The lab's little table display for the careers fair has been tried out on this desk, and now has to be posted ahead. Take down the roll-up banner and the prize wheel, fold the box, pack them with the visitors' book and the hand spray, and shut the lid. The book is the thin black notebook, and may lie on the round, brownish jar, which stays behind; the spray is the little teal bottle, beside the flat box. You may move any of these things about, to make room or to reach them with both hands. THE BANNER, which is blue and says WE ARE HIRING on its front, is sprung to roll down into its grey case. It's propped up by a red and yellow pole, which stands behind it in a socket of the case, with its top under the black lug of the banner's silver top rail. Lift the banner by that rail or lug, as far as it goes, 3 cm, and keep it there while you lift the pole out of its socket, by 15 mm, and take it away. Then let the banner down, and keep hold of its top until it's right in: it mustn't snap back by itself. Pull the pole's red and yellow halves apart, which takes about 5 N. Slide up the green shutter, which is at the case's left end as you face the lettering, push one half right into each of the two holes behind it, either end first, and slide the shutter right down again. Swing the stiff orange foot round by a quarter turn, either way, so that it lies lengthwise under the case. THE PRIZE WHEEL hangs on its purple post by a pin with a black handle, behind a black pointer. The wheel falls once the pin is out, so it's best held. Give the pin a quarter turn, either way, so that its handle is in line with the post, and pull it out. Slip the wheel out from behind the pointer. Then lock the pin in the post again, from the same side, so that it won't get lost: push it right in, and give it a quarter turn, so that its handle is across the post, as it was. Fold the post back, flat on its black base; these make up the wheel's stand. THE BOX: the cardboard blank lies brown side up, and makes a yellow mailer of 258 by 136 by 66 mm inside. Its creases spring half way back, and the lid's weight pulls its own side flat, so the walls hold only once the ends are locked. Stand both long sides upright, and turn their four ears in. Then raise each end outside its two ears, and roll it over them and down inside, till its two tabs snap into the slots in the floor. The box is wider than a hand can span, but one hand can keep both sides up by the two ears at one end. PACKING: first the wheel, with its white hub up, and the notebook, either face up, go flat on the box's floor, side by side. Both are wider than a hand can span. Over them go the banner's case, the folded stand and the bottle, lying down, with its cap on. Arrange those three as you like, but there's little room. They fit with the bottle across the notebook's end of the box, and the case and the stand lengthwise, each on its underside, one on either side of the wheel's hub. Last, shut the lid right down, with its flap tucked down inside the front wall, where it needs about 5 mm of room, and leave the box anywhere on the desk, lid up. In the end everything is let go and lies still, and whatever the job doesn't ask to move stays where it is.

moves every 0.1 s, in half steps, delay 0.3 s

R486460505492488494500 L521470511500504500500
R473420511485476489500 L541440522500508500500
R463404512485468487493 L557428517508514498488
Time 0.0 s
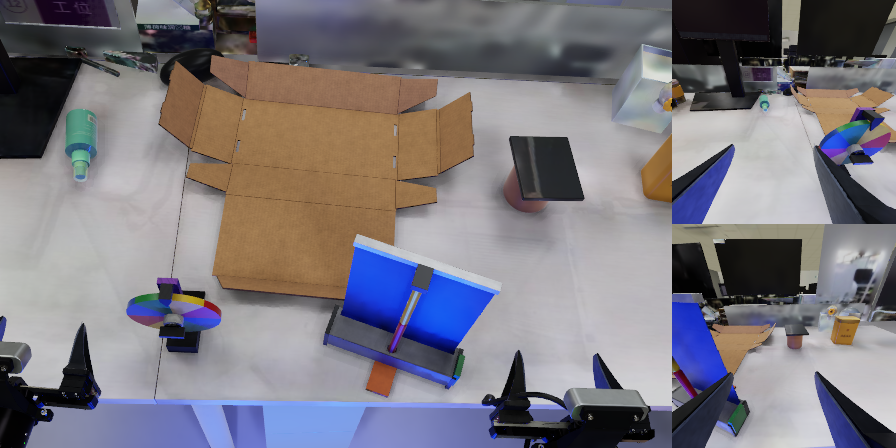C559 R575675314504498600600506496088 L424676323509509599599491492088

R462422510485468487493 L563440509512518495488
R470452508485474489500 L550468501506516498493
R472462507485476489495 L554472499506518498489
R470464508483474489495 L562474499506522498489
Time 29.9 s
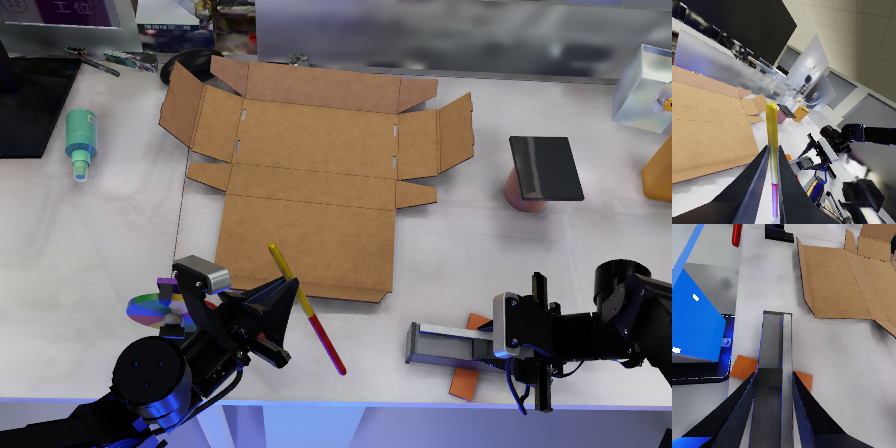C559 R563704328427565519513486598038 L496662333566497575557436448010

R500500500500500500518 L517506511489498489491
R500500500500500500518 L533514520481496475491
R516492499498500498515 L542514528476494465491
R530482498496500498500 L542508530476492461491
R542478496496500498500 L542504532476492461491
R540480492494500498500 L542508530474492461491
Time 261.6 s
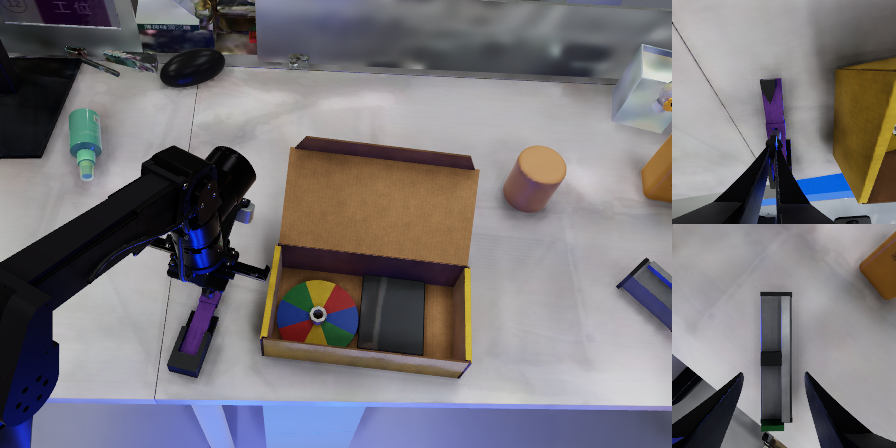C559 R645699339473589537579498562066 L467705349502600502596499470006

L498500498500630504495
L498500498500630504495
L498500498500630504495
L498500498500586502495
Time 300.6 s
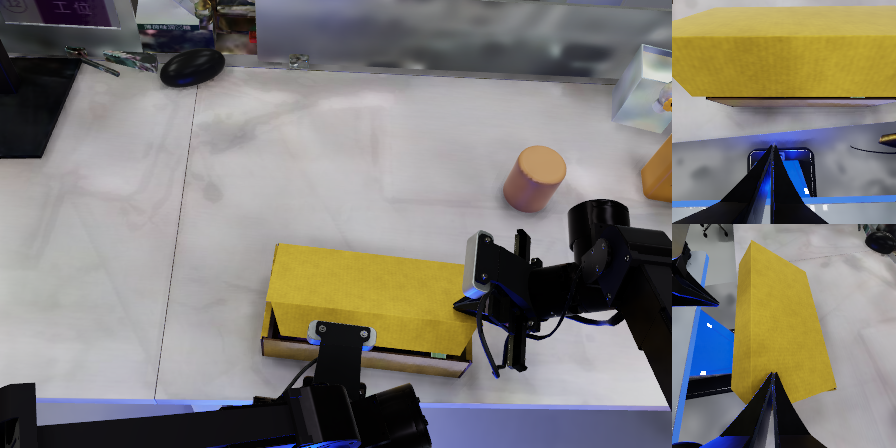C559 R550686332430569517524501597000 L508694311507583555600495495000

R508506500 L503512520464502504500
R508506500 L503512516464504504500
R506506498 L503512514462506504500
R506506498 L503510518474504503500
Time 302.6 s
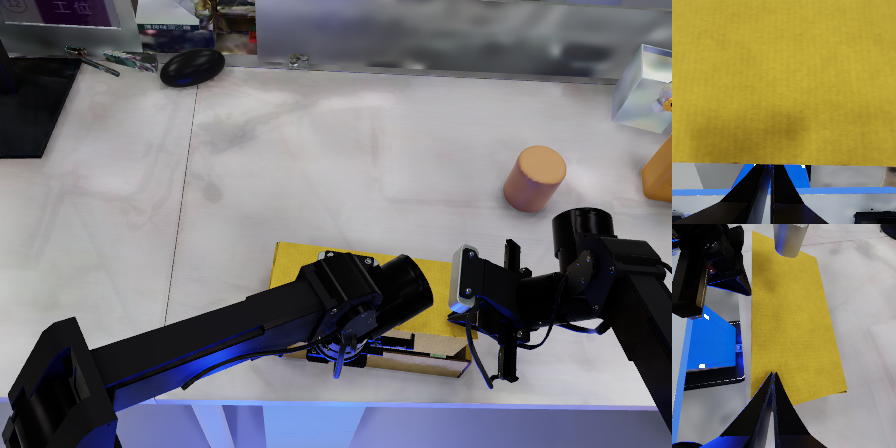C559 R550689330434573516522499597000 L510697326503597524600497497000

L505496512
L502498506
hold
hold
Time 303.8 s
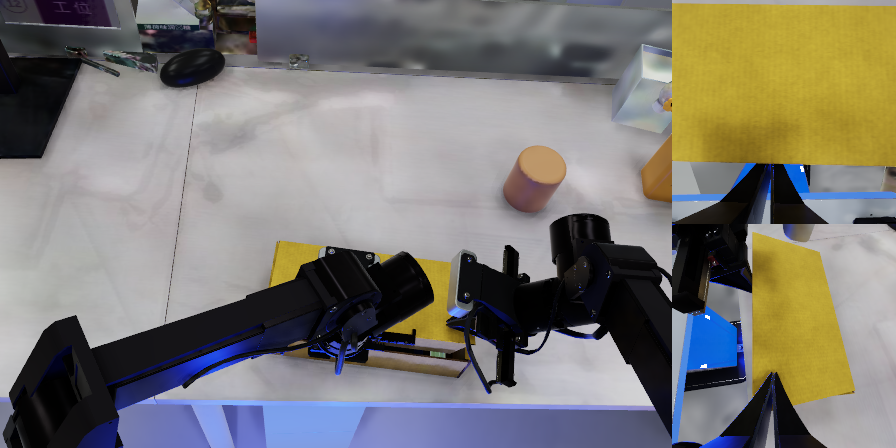C559 R550691329434573515523500597000 L510697327504596527600497497000

L498498496
L498498496
L498498496
L498498496
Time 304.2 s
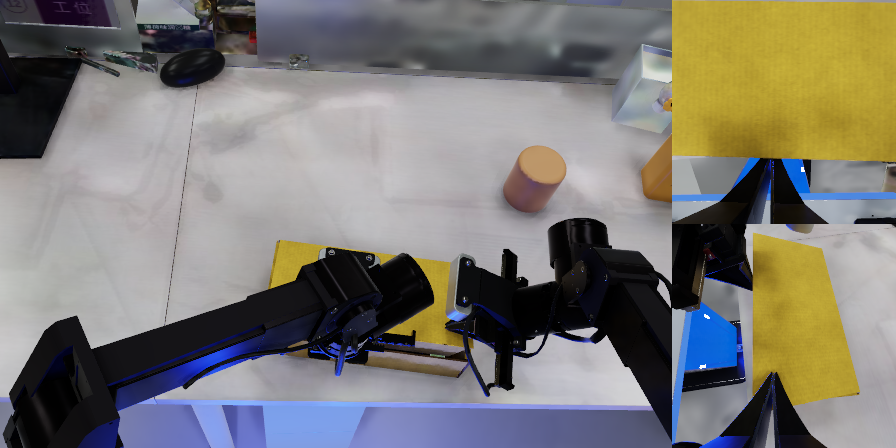C559 R550693329434573516523500597000 L510697327504596527600497497000

L498498496
L498498496
L498498496
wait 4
R498504500 L497496476
R498510498500502500500 L496490454
R498512498 L474474459498500498525
R500512498 L457466472496500498525
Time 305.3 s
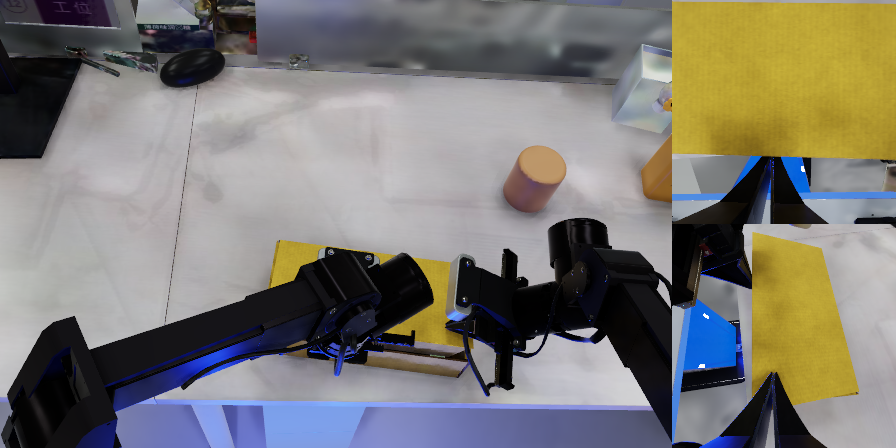C559 R550693329434573516523500597000 L510696327504596527600497497000

R500512498 L451466487496500498518
R500510498 L457474488494500500528
R498508498 L465482486494502500526
R498508498 L471486485494502500515
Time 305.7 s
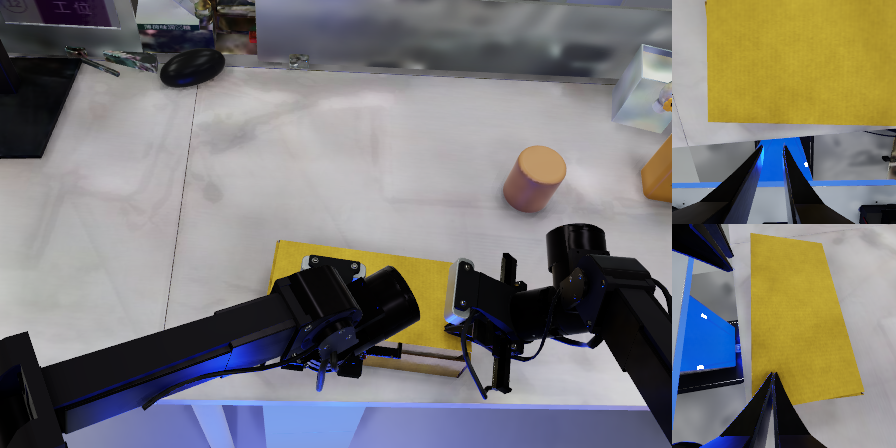C559 R550695329434573517525500597000 L504690323504596529600497497023

R498506498 L477488487494502498500
R498506500 L483492487494502498500
R500506500 L487494487492502500500
R500506498 L491496486492502500500
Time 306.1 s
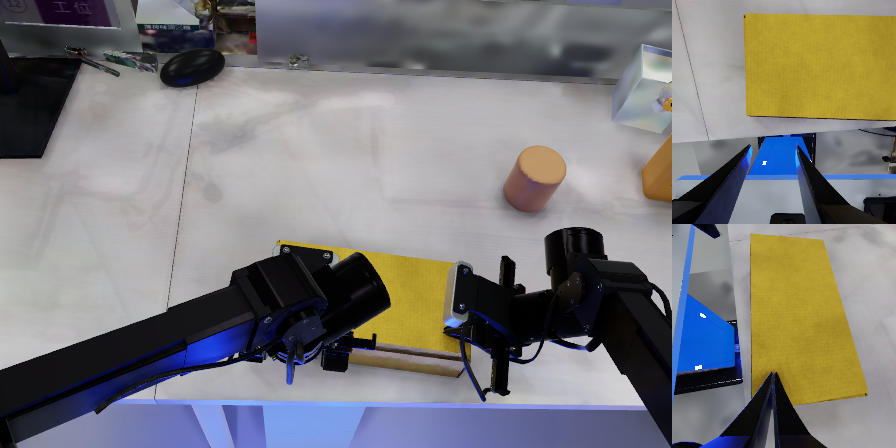C559 R550696328434573517525499597000 L496685322503596529600497498049

R498504498 L495500488492502498500
R498508498 L501500488494502496500
R500510498 L503504488494502498500
R500512498 L507506488494502498500
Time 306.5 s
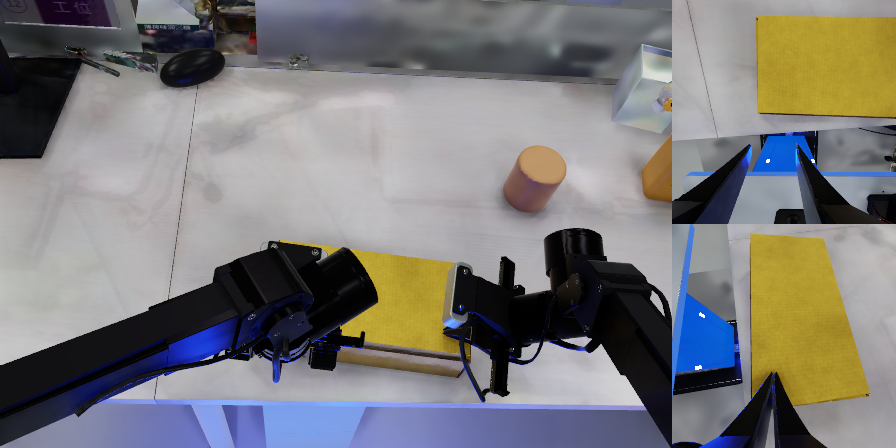C559 R550696328434573517525499597000 L493683322502596529600498498049

R498512498 L507506488494502498500
R498510498 L507506490494502498500
R498508500 L506506492494502498500
R498506500 L504504494
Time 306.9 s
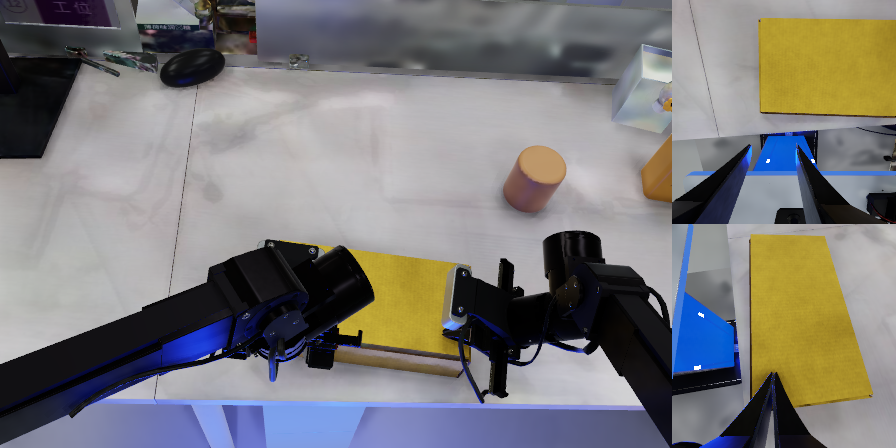C559 R550698328434573518525499597000 L493683322503596529600498498049

R498506498 L502504496
R498504500
R498504500
hold
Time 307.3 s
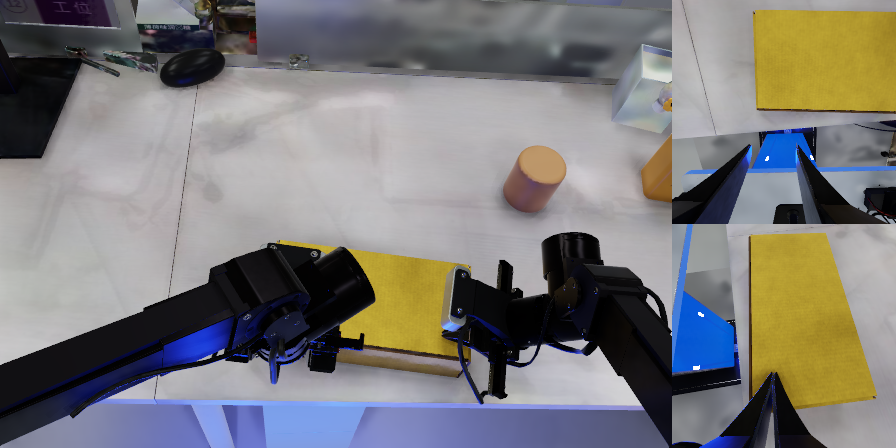C559 R550699328434573517525499597000 L494683321504596527600497497049

hold
hold
hold
hold
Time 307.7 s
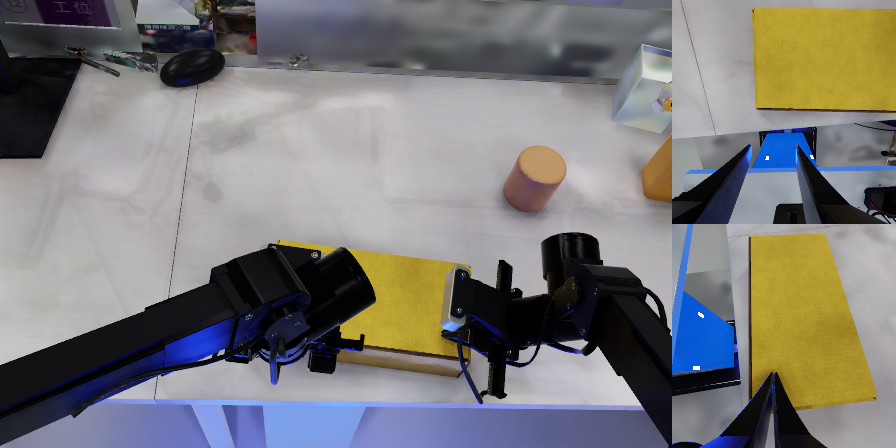C559 R550699328434573517525499597000 L494684321504596526600497497049

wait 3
R522464493500500498514
R541426488500500498510
R559424481502500502527
R563442479504498504519
R561460475500498506512
R541466484504496506500
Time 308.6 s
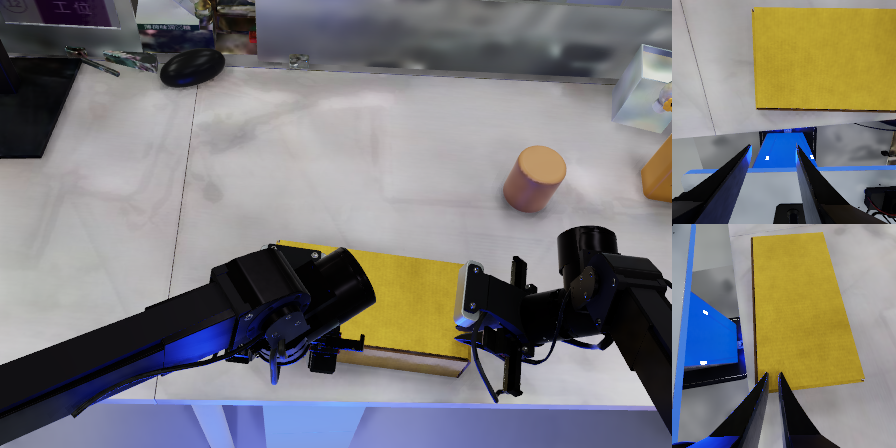C559 R555693327436575517526500597015 L494684321504596526600497497049

R533470488504496506521
R530472490504498506521
R530472490504500506513
R524476491504498506500
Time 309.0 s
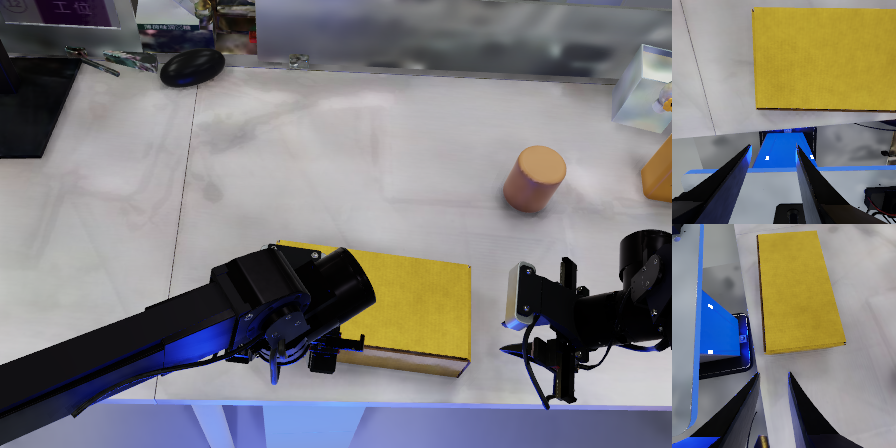C559 R567687324437576516525501597034 L494684321504596526600497497049

R518478495504498506500
R514480497504498506500
R512480497504500506500
R512480495
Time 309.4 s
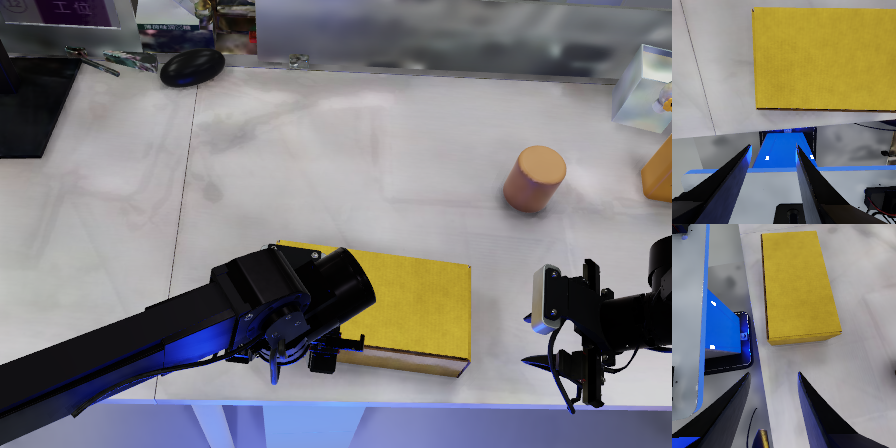C559 R572685322436575516525501597050 L494684321504596526600497497049

R510480497
R510482497
R506484500
R502486500
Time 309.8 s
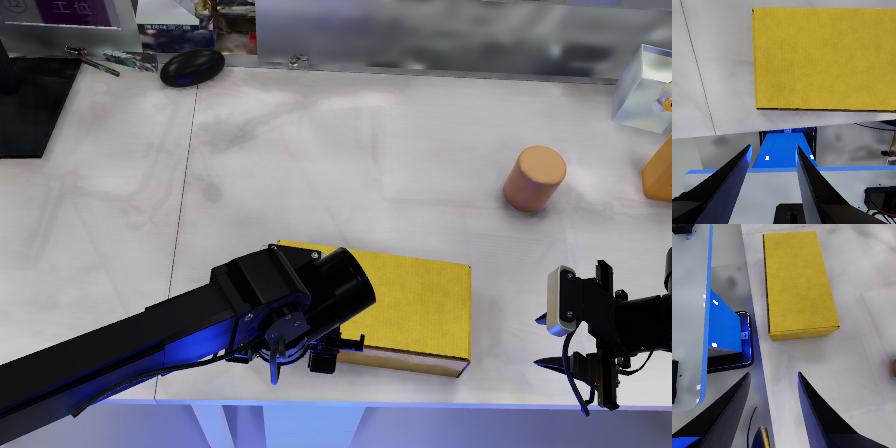C559 R575684321436575516524501597050 L494684321504596526600497497049

R498486502
R498486502
R498488502
R498488500
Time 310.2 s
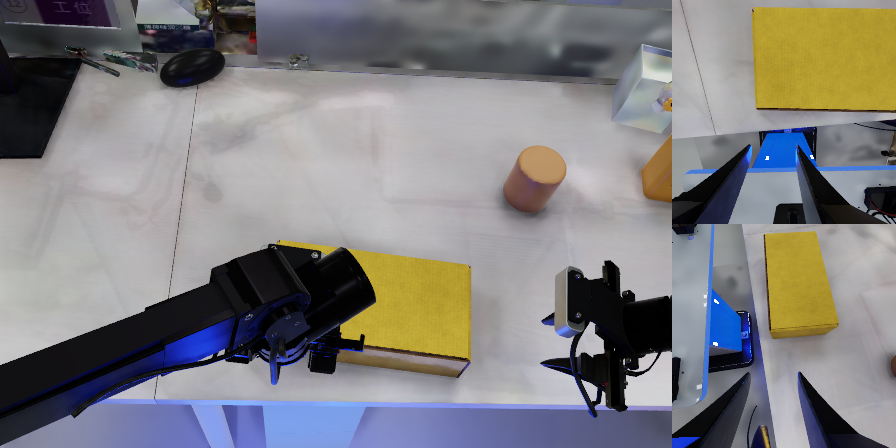C559 R577683321435575516524501597050 L494684321504596526600497497049

R496488502
R496490502
R496492502
R498496500
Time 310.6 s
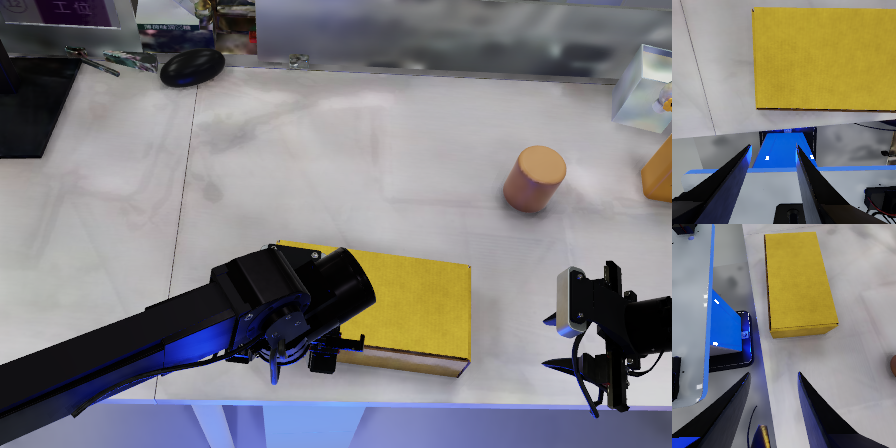C559 R577683321435575516524501597050 L494684321504596526600497497049

hold
hold
hold
hold
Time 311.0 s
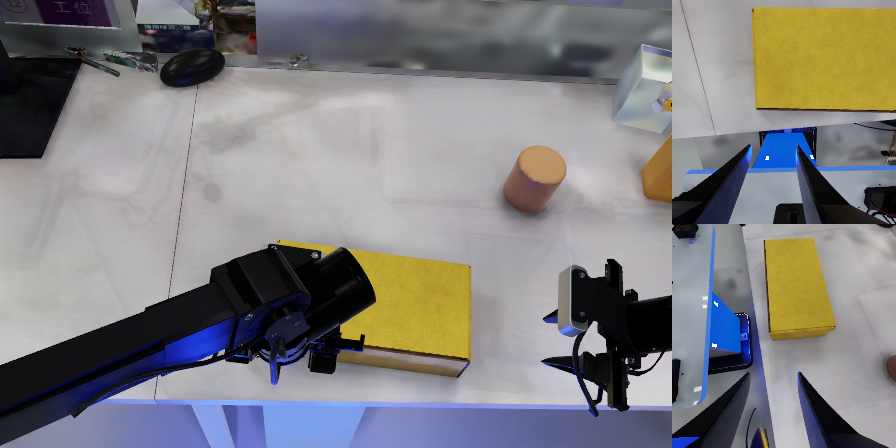C559 R577682321434573517524500597050 L494684321504596526600497497049

hold
hold
hold
hold
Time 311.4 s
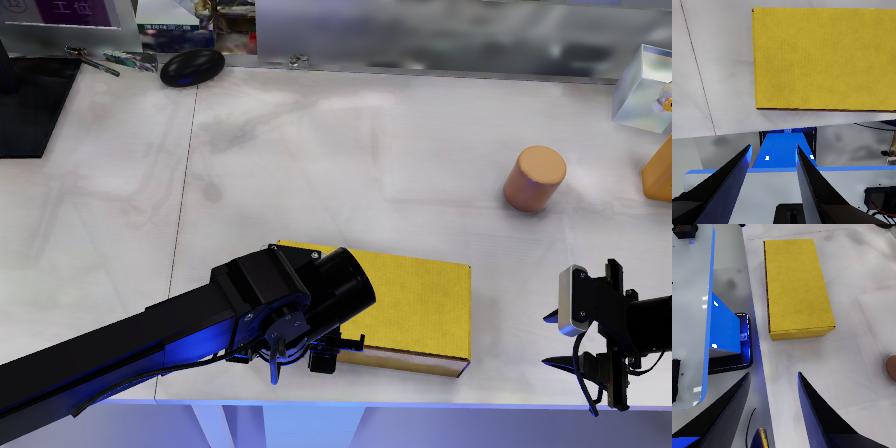C559 R577682321434573517525499597050 L494684321504596526600497497049

hold
hold
hold
hold
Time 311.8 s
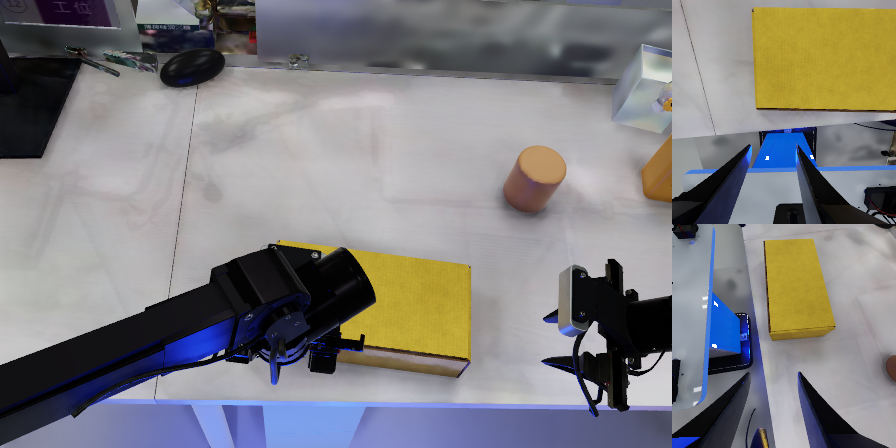C559 R576682321434573517525499597050 L494684321504596526600497497049

hold
hold
hold
hold
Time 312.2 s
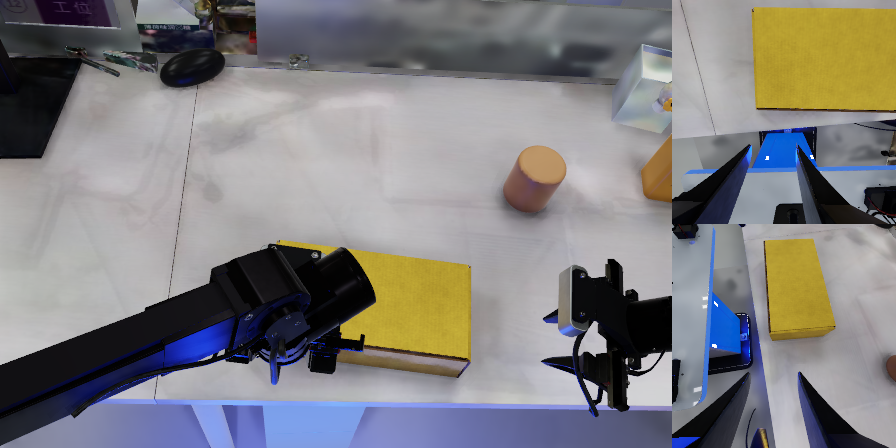C559 R576682321434573517525499597050 L494684321504596526600497497049

done
